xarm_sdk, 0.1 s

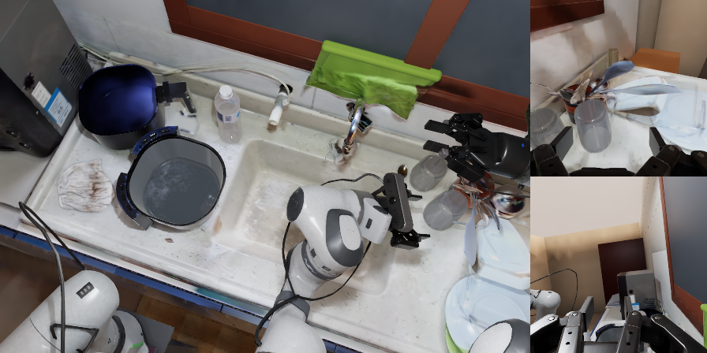R 526 -226 484, -10 99 14, 98 12 -13, 40. L 484 -312 201, 34 -82 -46, -93 -38 0, 88. Camera 87 -59 1193, 35 12 -93, 32 -95 0
right.set_servo_cartesian([525.8, -225.8, 484.1, -43.0, -79.3, -40.5])
right.set_gripper_position(388)
left.set_servo_cartesian([483.9, -312.5, 201.2, 179.8, -62.5, -67.5])
left.set_gripper_position(850)

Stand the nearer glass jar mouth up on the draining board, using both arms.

right.set_servo_cartesian([525.8, -225.8, 484.1, -42.7, -79.3, -40.6])
right.set_gripper_position(384)
left.set_servo_cartesian([519.7, -313.1, 157.4, 179.9, -60.4, -64.7])
left.set_gripper_position(849)
